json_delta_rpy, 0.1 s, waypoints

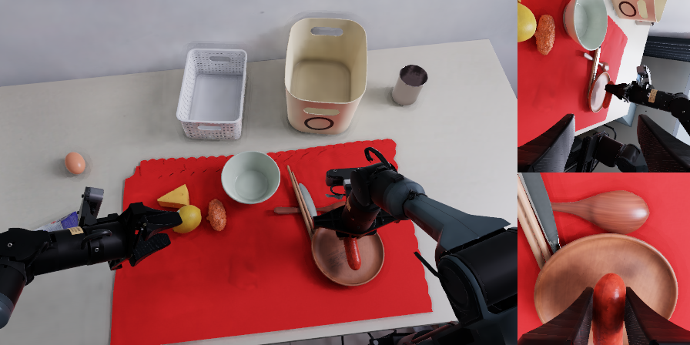R 240 -221 56, -4 2 -100, 0 -100 -2, 25. L 217 116 215, 31 -80 -52, 24 -46 86, 59. Camera -34 -30 898, 45 -2 -89, -8 -100 -2

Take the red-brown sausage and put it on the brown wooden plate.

{"right": {"position": {"x": 1.7, "y": -0.7, "z": -7.9}, "rotation": {"roll": -0.8, "pitch": -0.8, "yaw": 0.5}, "grip": 0.00}, "left": {"position": {"x": -0.3, "y": 0.2, "z": -0.6}, "rotation": {"roll": 0.3, "pitch": 0.0, "yaw": 0.3}}}
